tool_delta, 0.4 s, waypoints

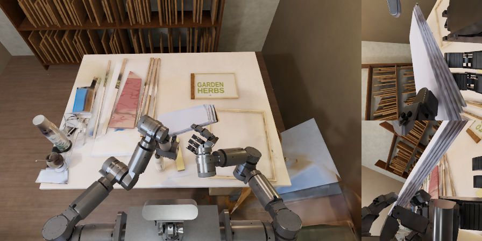R 45 987 549, -62 -5 78, 15 -99 5, 111, tips -61 -34 151, -95 -159 147, -73 -182 144, -6 -90 64. L -80 983 548, 4 -2 100, 42 91 0, 26, tips -55 89 121, -59 121 117, -32 136 121, -11 105 32. Camera 1335, -1 84 54, 100 1 0

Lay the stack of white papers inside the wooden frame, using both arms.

R498499504500500500493t500498500i502503500m502503500r500500500 L501499499500500500474t499501500i500501500m500501500r500500500
